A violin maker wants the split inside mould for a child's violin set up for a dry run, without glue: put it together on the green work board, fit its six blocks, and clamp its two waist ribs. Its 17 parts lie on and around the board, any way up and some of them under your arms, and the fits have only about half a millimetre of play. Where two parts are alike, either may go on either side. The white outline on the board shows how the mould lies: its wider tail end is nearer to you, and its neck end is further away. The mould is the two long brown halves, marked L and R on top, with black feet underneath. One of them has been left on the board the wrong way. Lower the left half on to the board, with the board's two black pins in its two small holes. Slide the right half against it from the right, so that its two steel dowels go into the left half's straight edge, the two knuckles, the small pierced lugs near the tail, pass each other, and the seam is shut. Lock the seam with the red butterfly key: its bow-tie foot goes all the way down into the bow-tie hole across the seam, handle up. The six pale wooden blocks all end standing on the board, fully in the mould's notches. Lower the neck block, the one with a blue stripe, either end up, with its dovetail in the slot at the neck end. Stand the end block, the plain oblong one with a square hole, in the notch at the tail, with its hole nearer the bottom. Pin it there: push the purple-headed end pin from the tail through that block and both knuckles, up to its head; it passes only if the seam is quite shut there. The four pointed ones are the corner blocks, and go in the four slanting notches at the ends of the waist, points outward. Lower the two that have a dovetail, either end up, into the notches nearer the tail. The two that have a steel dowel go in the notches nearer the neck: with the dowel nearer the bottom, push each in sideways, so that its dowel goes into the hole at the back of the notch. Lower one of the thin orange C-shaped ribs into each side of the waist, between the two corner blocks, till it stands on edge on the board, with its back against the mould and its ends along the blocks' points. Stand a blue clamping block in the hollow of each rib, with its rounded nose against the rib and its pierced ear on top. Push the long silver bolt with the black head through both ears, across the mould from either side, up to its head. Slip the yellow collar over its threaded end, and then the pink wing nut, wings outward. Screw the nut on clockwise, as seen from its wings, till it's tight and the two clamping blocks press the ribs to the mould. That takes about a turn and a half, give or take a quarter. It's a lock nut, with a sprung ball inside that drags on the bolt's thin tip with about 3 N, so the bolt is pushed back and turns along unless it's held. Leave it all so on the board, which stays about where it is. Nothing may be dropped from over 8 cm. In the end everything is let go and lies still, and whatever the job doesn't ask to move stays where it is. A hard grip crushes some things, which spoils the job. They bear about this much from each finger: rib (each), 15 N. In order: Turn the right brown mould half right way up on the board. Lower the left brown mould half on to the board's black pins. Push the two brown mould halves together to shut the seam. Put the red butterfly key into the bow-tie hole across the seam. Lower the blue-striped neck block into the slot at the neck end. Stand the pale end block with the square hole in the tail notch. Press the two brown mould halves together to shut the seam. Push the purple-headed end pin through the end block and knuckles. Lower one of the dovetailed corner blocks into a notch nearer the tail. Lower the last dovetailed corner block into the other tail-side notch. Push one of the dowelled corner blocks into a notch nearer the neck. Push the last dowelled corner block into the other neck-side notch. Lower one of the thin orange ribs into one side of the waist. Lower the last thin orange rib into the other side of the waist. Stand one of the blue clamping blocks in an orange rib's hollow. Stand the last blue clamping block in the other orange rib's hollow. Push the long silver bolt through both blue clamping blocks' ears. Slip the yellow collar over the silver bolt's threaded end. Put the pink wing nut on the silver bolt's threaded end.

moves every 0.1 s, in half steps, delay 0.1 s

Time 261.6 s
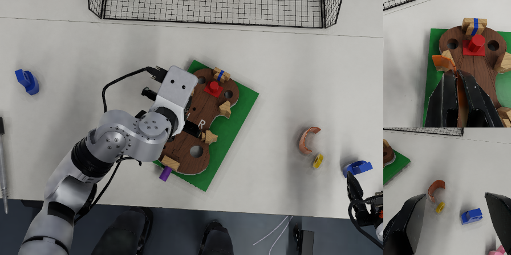C577 R569666272489549586599501512059e557641191 L496683310534571562588499453003e446666265

L498504500
hold
hold
hold
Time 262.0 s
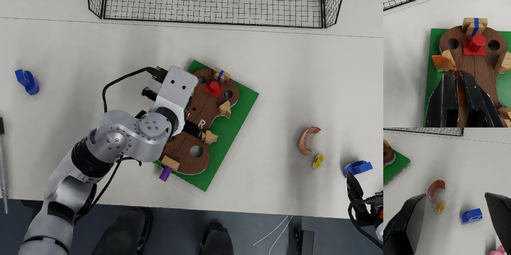C577 R569666272489549586599501512059e557641191 L496684310533571562588500453003e446667265

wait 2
L500506500
L500510500
L500514500
L500514500
L500512500
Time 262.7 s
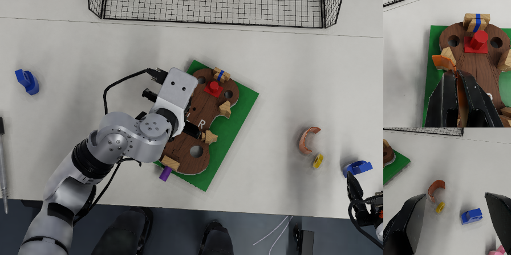C577 R569666272489549586599501512059e557641191 L496686310533571562588500453003e446667265

L500508500
L500506500
L502504500
L502504500
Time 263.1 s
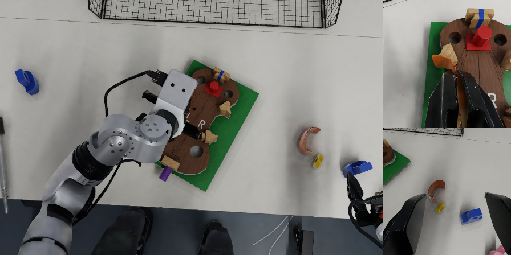C577 R569666272489549586599501512059e557641191 L496688310533571562589500453003e446668264

hold
L502502500
L502502500
hold
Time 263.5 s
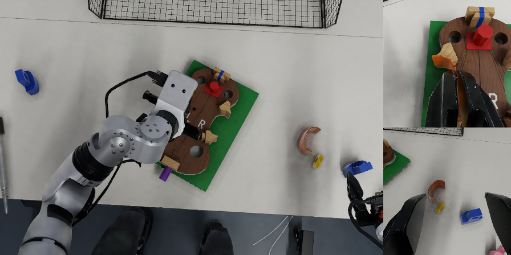C577 R569666272489549586599501512059e557641191 L496688310533571562588500453003e445668264

hold
hold
hold
L500506500498502500500
L502512500
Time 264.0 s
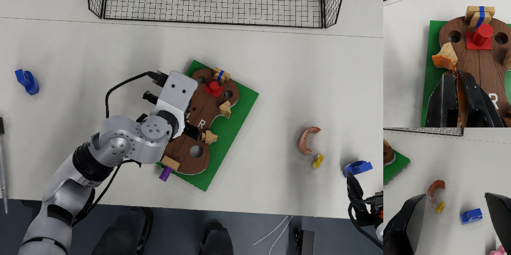C577 R569666272489549586599501512059e557641191 L496688310533571562588500453003e445668264

L500514500
L500514500
L500514500
L500512500
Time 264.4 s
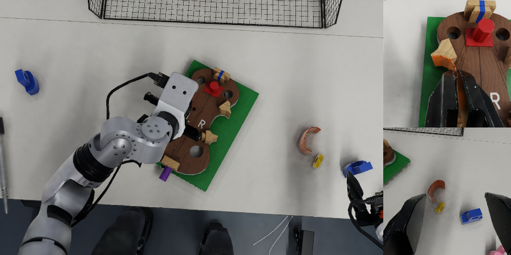C577 R569666272489549586599501512059e557641191 L496691310534572561588499452003e445669263

L500510500
L500510500
L500508500
L500506500
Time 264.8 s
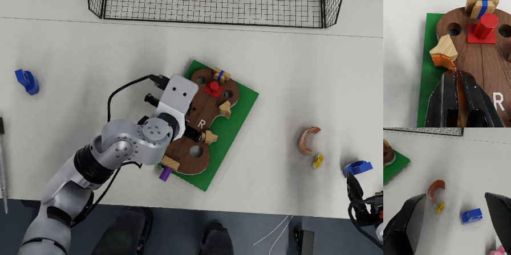C577 R569666272489549586599501512059e557641191 L496692310534571561588500453003e445669263

L500504500
hold
hold
hold
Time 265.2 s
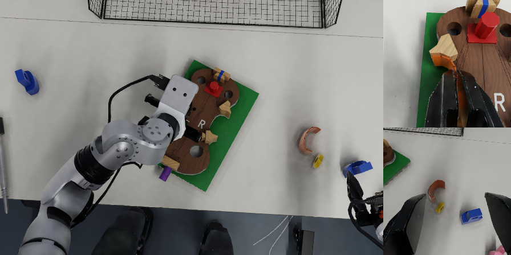C577 R569666272489549586599501512059e557641191 L496693310533571562588500453003e445669263

hold
L500502498500500500517
L500502498500500500517
L500500500500500500511
L500496502
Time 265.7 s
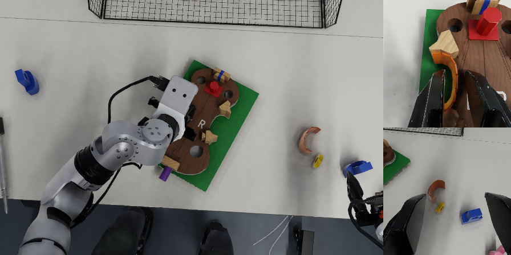C577 R569666272489549586599501512059e557641191 L496694309533572561588500453019e444670262

L500496502
L500496502
L500496502
R497504503498488490462 L496484493
R491508506497476480462 L491472486
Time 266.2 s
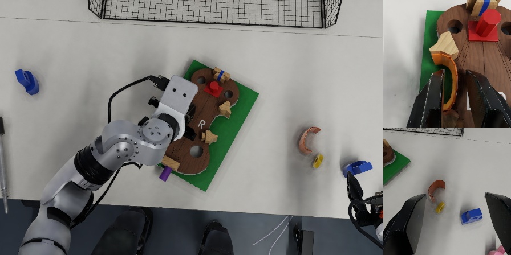C577 R568666272489549586599501513053e558641192 L496693310533572561588500453020e444669263

R492512508498466472474 L477456479
R492516508497464470493 L462454476500502498500
R494516508498466472500 L442460481503504495540
R493516506498470476500 L433466485504504493540
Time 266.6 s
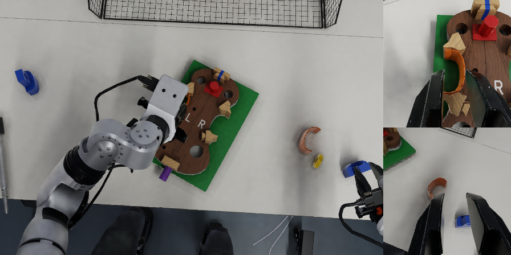C577 R567667274479553582593484533021e559639195 L489686307533571563588500453033e440669262

R495514505497476480500 L434472491507504494526
R493514504497476480500 L437472492506506492507
R493514504497474480500 L433474493506506492500
R495514503497476480500 L431476494506504492500
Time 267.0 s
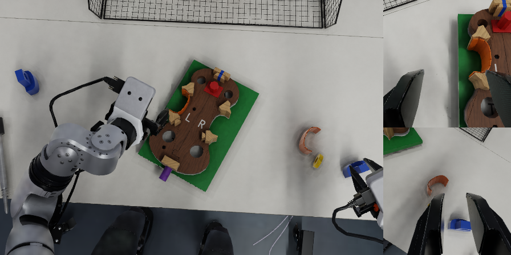C577 R565669276473556579584474547021e560638198 L476681306535567566588501452059e429668258

R495514503497476480500 L431474495506504492500e425474468
R495516503497474480500 L425474497507504494500e423466462
R495514503497476480500 L425472503509502496500
R497516503495476481500 L431472502508502492500
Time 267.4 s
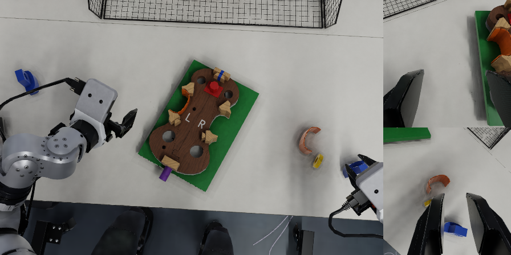C577 R564670277469559575573464559021e560638201 L463678305540564566586500449059e417664252

R494518501495476479500 L421470504509500494500
R497516503495476481500 L419470504509500496500e448466446
R496520499495476479500 L417468507511500495500e452464443
R496518501495476481500 L418464509513500495500
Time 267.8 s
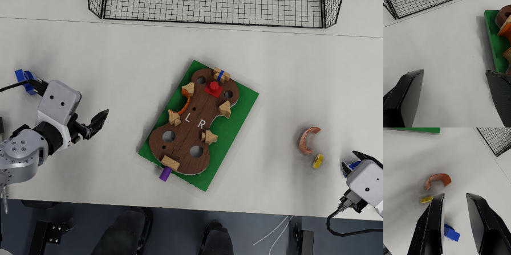C577 R563671279465563569559457569021e561639204 L450675304542561567585499447059e409660244

R494520499495476481500 L420464510513498493500
R495518503495476481500 L416462511513498495500
R494518501495474479500 L412462510513498495500
R494516501495476481500 L416464509514498497500
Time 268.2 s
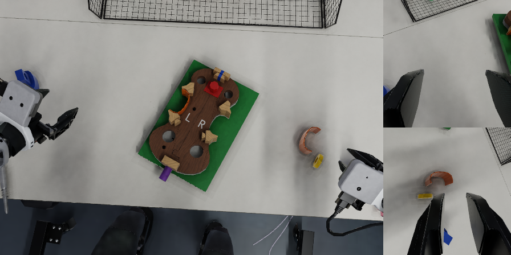C577 R562673280463568563542451577021e561641208 L437671304546556569584497446059e404655235

R494518501495472479500 L416464509514498497500
R493518504496468474500 L413464506512500499500
R495516503495476481500 L435474505508498500500
R496518501495476481500 L462482505507498503500
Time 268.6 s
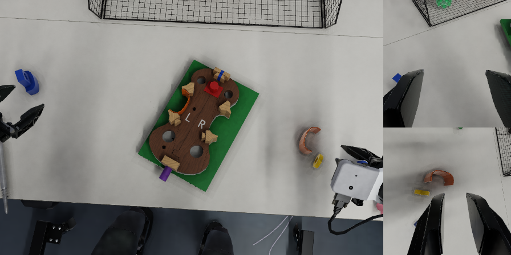C577 R561675281463573557524448582021e561643212 L426667305547551572584498446059e402653231

R493516504495472479500 L484492504
R491516506498464472500 L488498501
R491518506495464470500 L488500501
R491520504495462470500 L490500500
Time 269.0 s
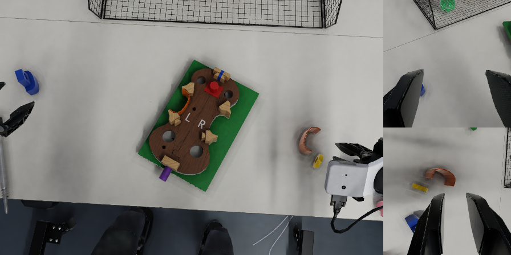C577 R560677283464579550503447585021e561644217 L424665305548549573584500445059e402652230

R491520506495462470500 L492498500
R493520504495462468500 L496498501
R493520506495462468500
R493518506495462470500
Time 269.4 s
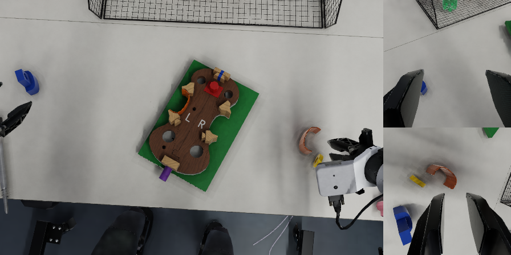C577 R558679285469586541471451582021e560645224 L423665305547550573584500446059e402651230

R491518506495462470500
R491518506495462470500
R491518506497462468500e492486528
R491518506497462468500e492484527
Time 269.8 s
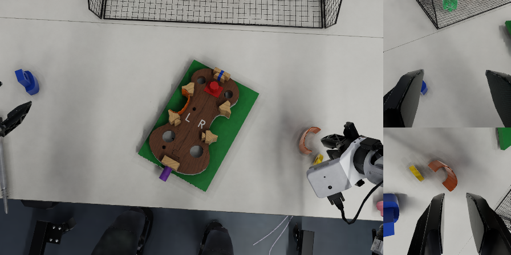C577 R557681286475591534449458575021e558645229 L423665305547550573584500446059e402651230

R491518506495462468500
R489518507495462470500
R490516509495460470500
R492514508497460470500
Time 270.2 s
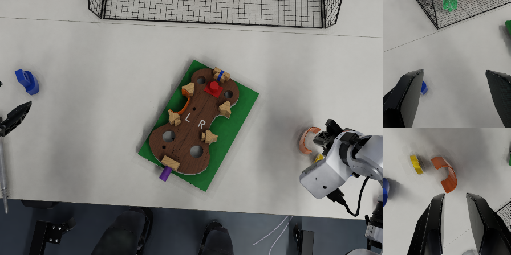C577 R555684288486595528425472560021e556643234 L423665305547550573584500446059e402651230

R492514510497460470500
R495510505497474480500
R494508508497476480500
R492506510499472478500
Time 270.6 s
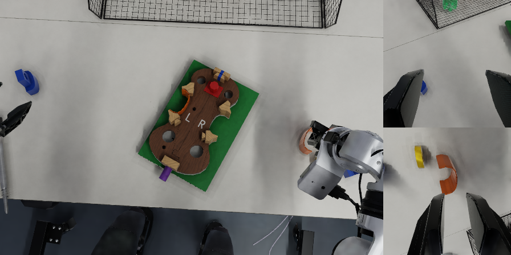C577 R554686288494597525413483546021e554643238 L423665305547550573584500446059e402651230

R490504511499474480500
R493504512499472480500
R491504514501470477500
R493502512499474480500e496486509
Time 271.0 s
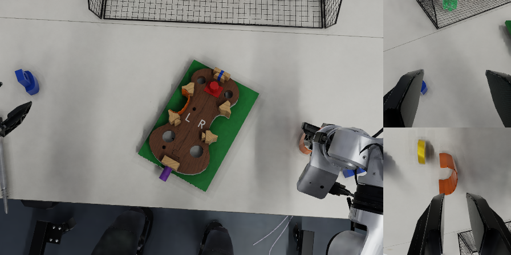C577 R553688290502597524405494531021e553643239 L423665305547550573584500446059e402651230

R496498507501484487500e500484502
R497498505501494494500
R495500503
R497498505
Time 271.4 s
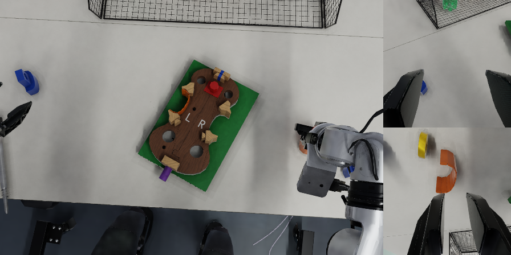C577 R553688290505597524403499525021e553642240 L423665305547550573584500446059e402651230

R497496505
R497496505
R499496502
hold
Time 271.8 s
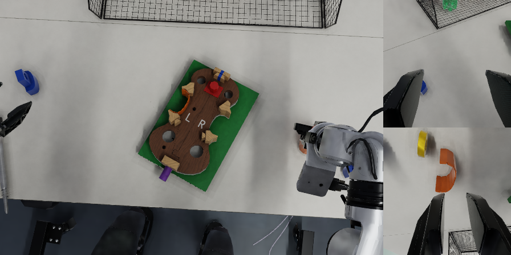C577 R552688291505597524403499525021e553641240 L423665305547550573584500446059e402651230

hold
hold
hold
R499516504
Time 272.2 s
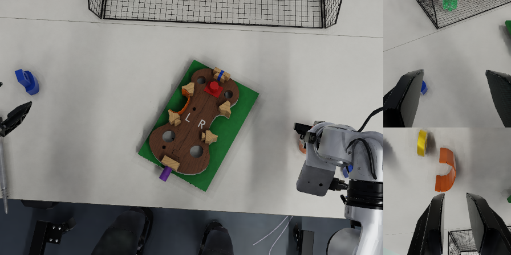C577 R552688291506597524403499525021e552642240 L423665305547550573584500446059e402651230

R499530506
R504542507500502498500
R507540504
R505532505
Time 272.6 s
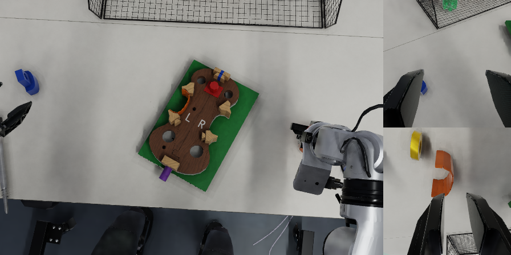C577 R552693292505597525403499524021e552643241 L423665305547550573584500446059e402651230

R507528503
R504528501
R506526499
R504524499
